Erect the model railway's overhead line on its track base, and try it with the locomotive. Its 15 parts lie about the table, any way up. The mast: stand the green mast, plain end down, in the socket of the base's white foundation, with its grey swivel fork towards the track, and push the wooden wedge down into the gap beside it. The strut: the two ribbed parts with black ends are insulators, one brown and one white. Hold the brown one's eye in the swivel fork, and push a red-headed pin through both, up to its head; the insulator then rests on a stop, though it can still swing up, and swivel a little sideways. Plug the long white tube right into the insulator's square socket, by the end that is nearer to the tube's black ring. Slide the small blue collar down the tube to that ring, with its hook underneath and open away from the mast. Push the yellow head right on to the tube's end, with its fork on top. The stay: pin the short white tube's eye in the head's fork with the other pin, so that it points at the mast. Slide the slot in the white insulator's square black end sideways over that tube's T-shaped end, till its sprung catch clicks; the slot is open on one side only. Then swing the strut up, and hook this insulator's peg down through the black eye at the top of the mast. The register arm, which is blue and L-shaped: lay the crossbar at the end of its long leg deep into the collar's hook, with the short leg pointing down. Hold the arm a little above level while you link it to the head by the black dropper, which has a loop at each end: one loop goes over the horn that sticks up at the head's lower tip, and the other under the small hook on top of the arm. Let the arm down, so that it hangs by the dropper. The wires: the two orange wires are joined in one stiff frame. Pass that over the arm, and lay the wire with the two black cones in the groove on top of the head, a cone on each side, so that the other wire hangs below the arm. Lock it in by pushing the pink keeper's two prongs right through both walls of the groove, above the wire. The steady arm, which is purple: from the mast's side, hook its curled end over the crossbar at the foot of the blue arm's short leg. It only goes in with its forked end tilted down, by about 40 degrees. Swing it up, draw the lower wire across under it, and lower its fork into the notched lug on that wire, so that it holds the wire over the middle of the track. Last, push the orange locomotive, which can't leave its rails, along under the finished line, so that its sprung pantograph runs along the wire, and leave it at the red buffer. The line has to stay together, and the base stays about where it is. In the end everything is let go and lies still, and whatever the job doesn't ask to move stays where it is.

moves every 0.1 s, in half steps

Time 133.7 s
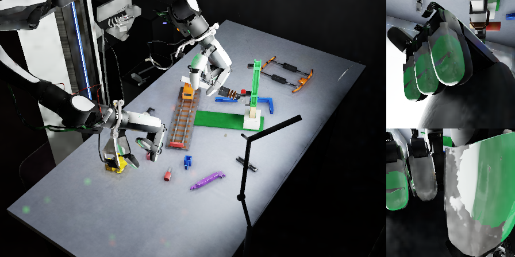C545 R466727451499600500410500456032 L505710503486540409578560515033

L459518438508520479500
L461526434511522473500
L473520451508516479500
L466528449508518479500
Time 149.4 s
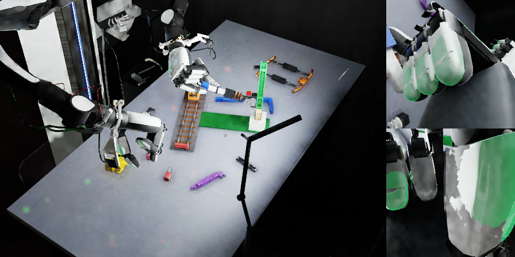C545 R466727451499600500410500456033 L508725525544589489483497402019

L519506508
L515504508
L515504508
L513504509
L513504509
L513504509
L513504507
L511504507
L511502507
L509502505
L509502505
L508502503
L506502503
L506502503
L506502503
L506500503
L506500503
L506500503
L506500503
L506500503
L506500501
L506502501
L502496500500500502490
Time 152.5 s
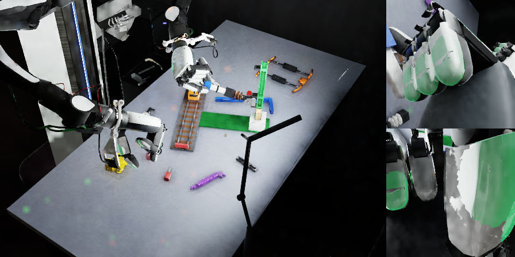C545 R466727451499600500410500456033 L509725526540591493483500401019

L491490491
L491490491
L491492493
L491496495
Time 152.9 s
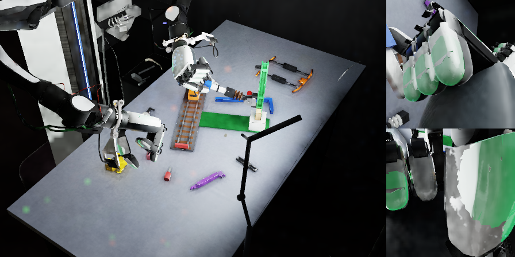C545 R466727451499600500410500456033 L510724526541591492483499401019

L489498495
L489498495
L492500497
L494500497
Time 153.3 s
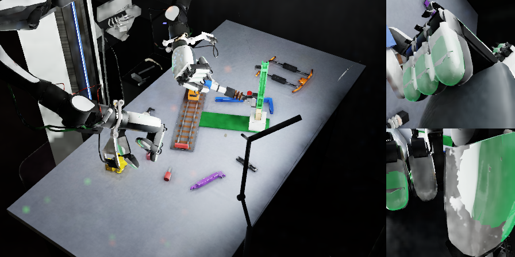C545 R466727451499600500410500456033 L510724526541591492483499401019

L494500497
L494500497
L494500497
L496500498
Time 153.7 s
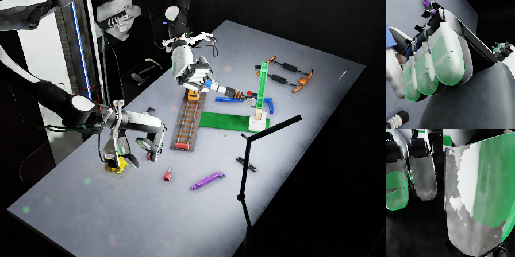C545 R466727451499600500410500456033 L509724525541591492483499401019

hold
hold
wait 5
L502502500500500498490
L504504500500498496490
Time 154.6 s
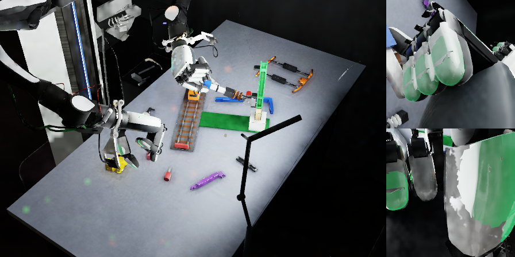C545 R466727451499600500410500456033 L509724525542591492483499402019

L508504499500496498490
L508502497502496502490
L510502499500498504490
L510502501499502506490
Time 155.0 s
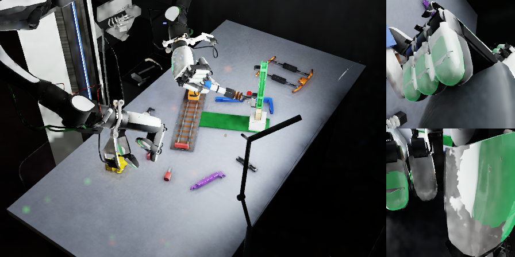C545 R466727451499600500410500456033 L509724524540591492483498401019

L512502503
L515504504501500494490
L513504505
L506504503
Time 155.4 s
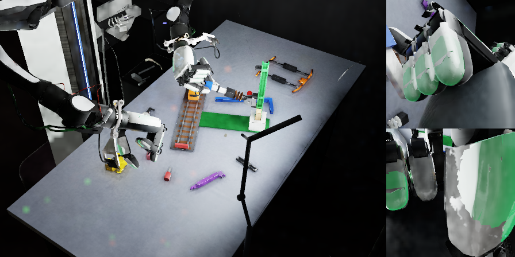C545 R466727451499600500410500456033 L510724524541591491481498402019

L506504503
L506502503
L506502503
L504502502
L504502502
hold
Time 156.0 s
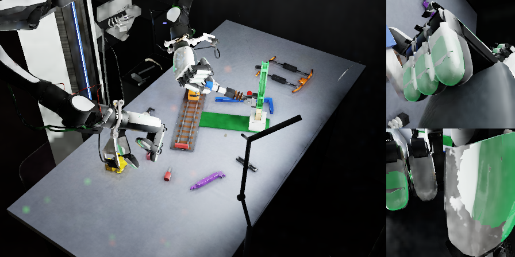C545 R466727451499600500410500456033 L511724525541591491482499402019

hold
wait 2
L498498496502500504490
L497494492505498508490
L499496492505496508490
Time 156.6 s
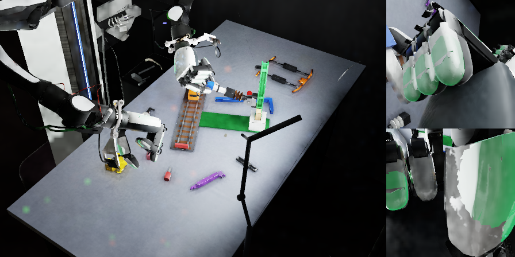C545 R466727451499600500410500456033 L511724525541591494483501401019

L501498494501494506490
L504502498501498506490
L504502500499504506490
L504500500498506500490
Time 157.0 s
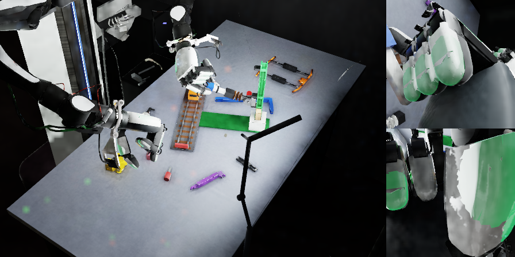C545 R466727451499600500410500456033 L511724524537593494483500401019

L506498501499508492490
L504500500500502496490
L504500498500498500490
hold
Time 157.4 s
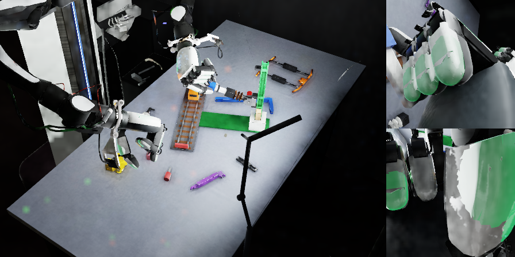C545 R466727451499600500410500456033 L513724524539592494483501402019

hold
L498498496
L496498496
L498498498
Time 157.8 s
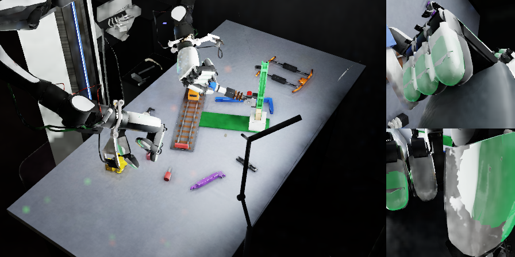C545 R466727451499600500410500456033 L513724524539592494483501401019

hold
hold
L500502500500500498490
L504506502
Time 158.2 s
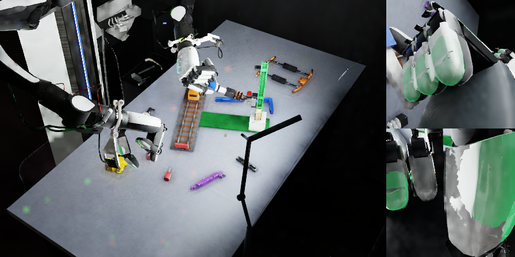C545 R466727451499600500410500456033 L513724524539592493483500401019

L506506499502498500490
L508504499
L508506501500498504490
L510504501500502504490
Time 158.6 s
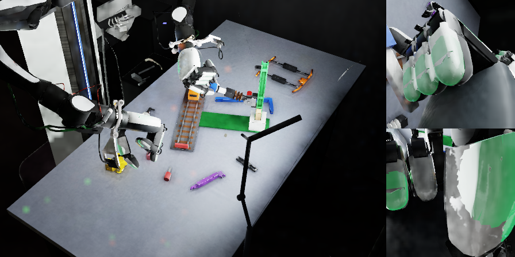C545 R466727451499600500410500456033 L514725524538592494483501401019

L512504503
L510504501500500498490
L508502501
L506502501
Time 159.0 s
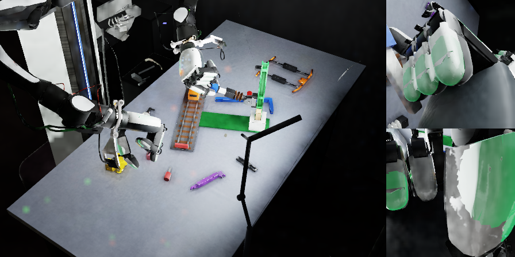C545 R466727451499600500410500456033 L515725523538592493482500402019

L504502504
L504502504
L504502504
L502502502
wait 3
L502500502500500500522
L502500502500500500522
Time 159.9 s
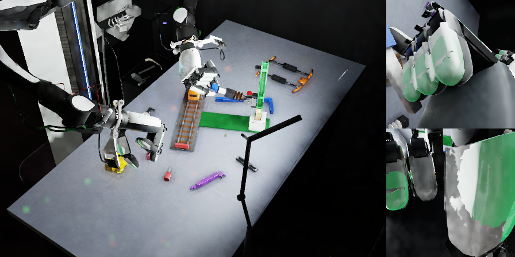C545 R466727451499600500410500456033 L515725523538592493483500402022

L502500502500500498515
L498500500500500500510
L494502499500500502507
L496500498500500502506
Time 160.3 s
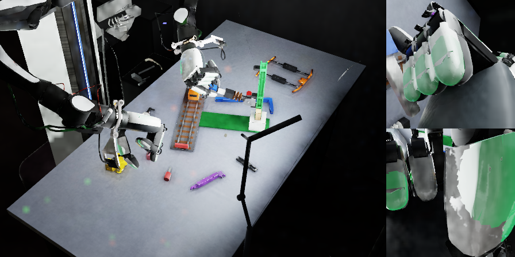C545 R466727451499600500410500456033 L516726524539592494484501401030

L496500498500502500505
L498500498500502500505
hold
hold
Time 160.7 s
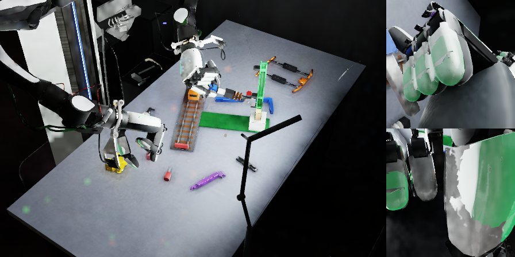C545 R466727451499600500410500456033 L515726524539592494483501401031

hold
hold
L516492498500500500539
L534482494500500500539
L550476493498498500531
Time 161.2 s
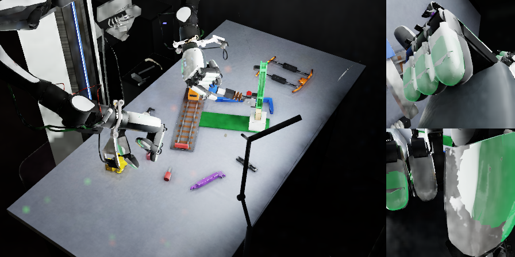C545 R466727451499600500410500456033 L518724523538592494481501402055

L560474494498496500518
L560476494500498498511
L555476492500498500508
L539478506495486513506
